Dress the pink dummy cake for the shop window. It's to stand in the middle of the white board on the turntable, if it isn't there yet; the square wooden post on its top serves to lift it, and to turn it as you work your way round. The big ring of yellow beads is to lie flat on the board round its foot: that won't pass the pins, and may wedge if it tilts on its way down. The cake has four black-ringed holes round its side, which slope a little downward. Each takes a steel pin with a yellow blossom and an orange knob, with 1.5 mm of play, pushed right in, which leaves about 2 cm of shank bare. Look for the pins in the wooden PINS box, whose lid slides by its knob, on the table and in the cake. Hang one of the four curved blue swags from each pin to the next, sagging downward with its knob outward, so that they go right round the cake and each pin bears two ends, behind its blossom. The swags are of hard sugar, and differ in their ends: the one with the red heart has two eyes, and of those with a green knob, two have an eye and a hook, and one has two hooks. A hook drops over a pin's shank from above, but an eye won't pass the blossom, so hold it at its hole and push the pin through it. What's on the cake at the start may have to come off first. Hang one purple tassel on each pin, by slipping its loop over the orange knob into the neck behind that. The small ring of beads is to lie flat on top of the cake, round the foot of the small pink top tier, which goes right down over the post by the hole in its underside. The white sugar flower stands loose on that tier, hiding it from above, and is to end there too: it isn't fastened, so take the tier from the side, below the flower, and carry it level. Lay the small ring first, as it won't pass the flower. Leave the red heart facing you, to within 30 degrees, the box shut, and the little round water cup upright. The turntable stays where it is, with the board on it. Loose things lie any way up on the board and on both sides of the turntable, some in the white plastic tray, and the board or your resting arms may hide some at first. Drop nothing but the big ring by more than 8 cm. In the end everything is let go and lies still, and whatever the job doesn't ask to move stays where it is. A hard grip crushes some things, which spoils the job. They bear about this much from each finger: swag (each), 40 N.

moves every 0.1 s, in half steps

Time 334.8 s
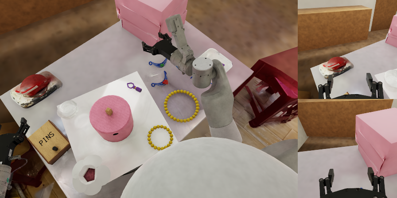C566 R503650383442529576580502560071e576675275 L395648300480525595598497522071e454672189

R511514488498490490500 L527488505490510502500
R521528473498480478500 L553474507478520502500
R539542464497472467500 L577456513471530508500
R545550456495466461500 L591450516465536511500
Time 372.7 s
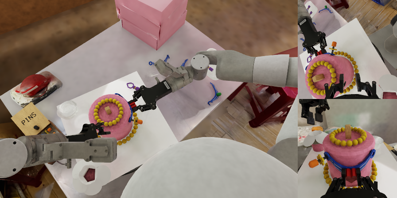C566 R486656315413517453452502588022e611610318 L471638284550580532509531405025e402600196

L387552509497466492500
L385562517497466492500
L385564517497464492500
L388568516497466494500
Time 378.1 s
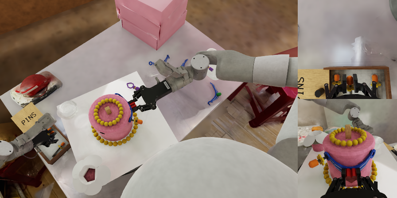C566 R486656315413517453452502588022e611610318 L400706308519584551574523436013e402618205

L517380545506492476490
L517372558507490474490
L514372559505490473490
L522374561505492473490e501500528
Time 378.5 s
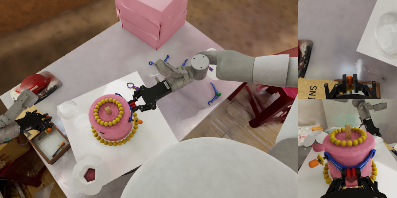C566 R486656315413517453452502588022e611610318 L404685317530579554580510441013e402614206

L525380560505490473490e501504532
L545396562500492473490
L555406563495494475490
L578418567491496478490
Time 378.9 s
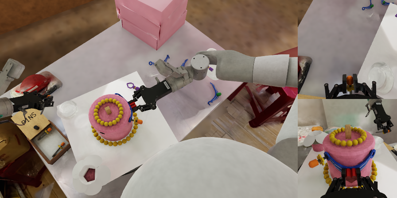C566 R486656315413517453452502588022e611610318 L415662330542573554585490448013e403614218

L588430566489498478490
L600438568484500478490
L604442570482500477490
L609444568482500477490e540492600
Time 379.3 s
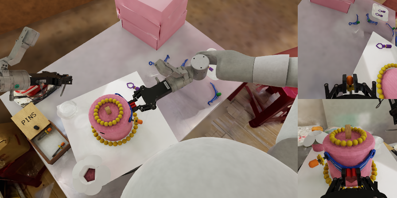C566 R486656315413517453452502588022e611610318 L432651342552571547582471451013e406611233

L606448564482500477490
L613460547481502476490
L615472530479502476490
L618494507476502472490
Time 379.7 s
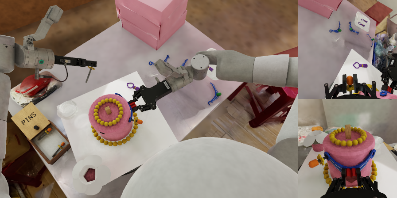C566 R486656315413517453452502588022e611610318 L459643351567566534574447458013e417610251

L622510491473502470490
L604526477472502476490e515472519
L592528475474504480490
L562524480481504488490
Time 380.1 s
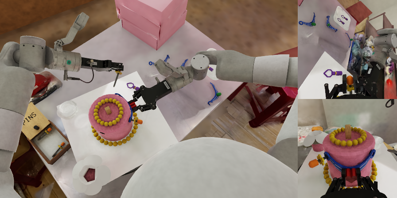C566 R486656315413517453452502588022e611610318 L478646347579558522562428468013e420607255

L546516486488502492490
L519508494
L508504497e502494501
hold
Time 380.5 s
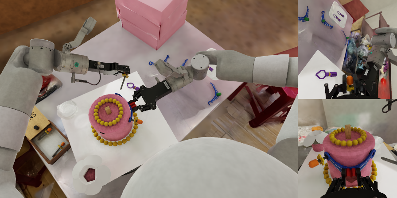C566 R486656315413517453452502588022e611610318 L484648346581556519559424472013e421607256

hold
hold
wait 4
L497502494
L494502490
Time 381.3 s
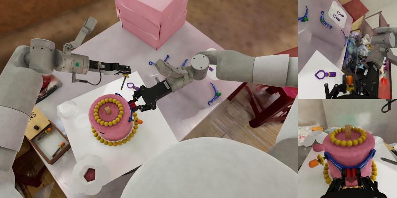C566 R486656315413517453452502588022e611610318 L484648345581556518558424471013e420606256

L488504492
L488506492e493472492
L489506487e491466491
L483508489
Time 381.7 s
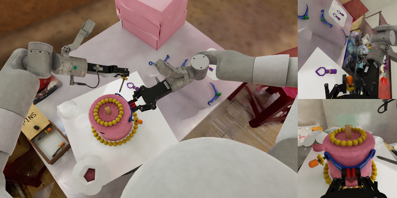C566 R486656315413517453452502588022e611610318 L483648343581555519558424471013e419603254

L491504495
L496502498
L496502500
L496502500
L496502500
L496500500
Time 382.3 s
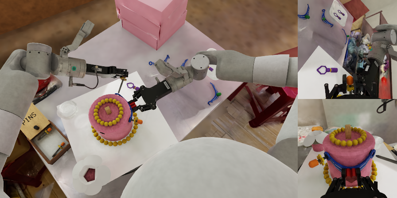C566 R486656315413517453452502588022e611610318 L482649343581556519559424471013e418603253

hold
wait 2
L499500497
L500500496
L498500490
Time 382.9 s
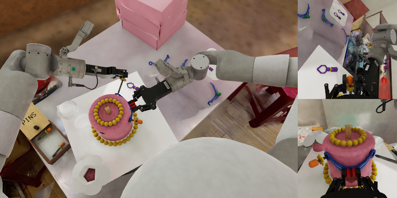C566 R486656315413517453452502588022e611610318 L482649342581556519559424471013e418602253

L498502487e498470495
L497502489e500464496
L493504487
L494502486
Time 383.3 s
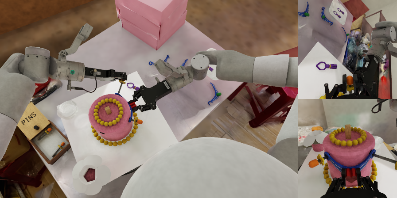C566 R486656315413517453452502588022e611610318 L481649339581556519559424471013e417598251

L494502486
L493504483e496478491
L492504480e497472489
L494506486
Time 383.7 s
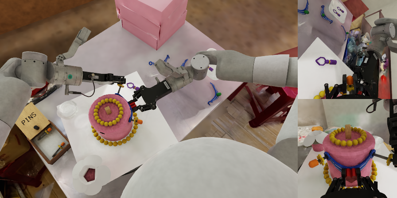C566 R486656315413517453452502588022e611610318 L480649336581555519558424471013e415594248

L496504487
L496504487
L494504486e500482496
L495504488e502478496
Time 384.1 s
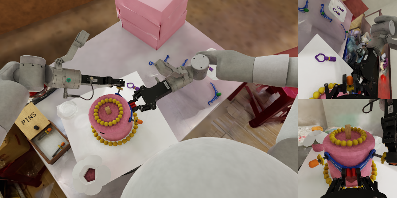C566 R486656315413517453452502588022e611610318 L480649334581555519558424471013e414593247

L495504488
L497504489
L497504489
L497504492
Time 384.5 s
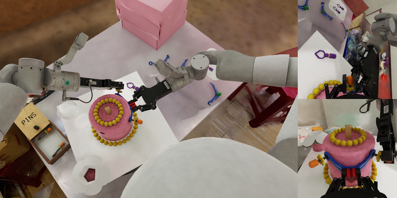C566 R486656315413517453452502588022e611610318 L479650332581555519558424471013e414591245

L497502496e504492502
L499504497e504492505
L501504498
L501504498
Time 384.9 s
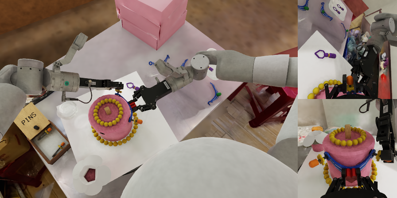C566 R486656315413517453452502588022e611610318 L479649332581555519558424471013e414590245

L501504498
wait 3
R500500500500500500519 L501502498497502501514
R500500500500500500519 L500502500497502501513
R500500500500500500515 L500502500500500500510
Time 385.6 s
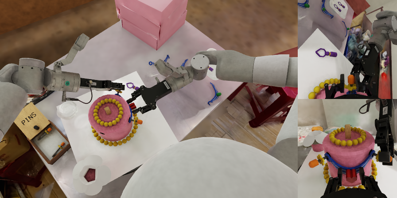C566 R486656315413517453452502588037e611610318 L479651331581557518559425472023e414590246

L501494503
L499496502
L499496502
hold
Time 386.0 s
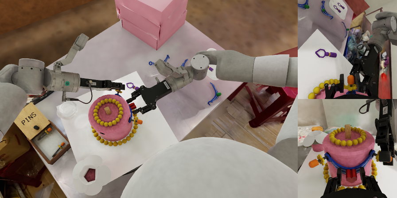C566 R486656315413517453452502588039e611610318 L479650331581556518559424472024e414590245

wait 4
R516498508 L484488496
R532494517 L468478492
R546496533499504497500 L462470496506504505500
R551498540498508495500 L466468496511510510500
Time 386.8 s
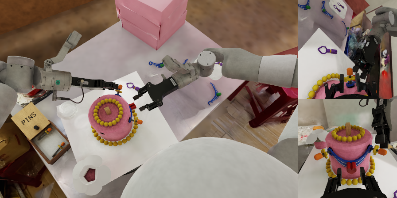C566 R493655318413518453453503588039e615609315 L473646330580557517560426468024e414588243

R545514553495524484500 L487470502522522518500
R536528561492536476500 L504476509530530525500e522460514
R531532561492540471500 L522478509533536528500e527458518
R529534562492542469500 L519484507534536531500
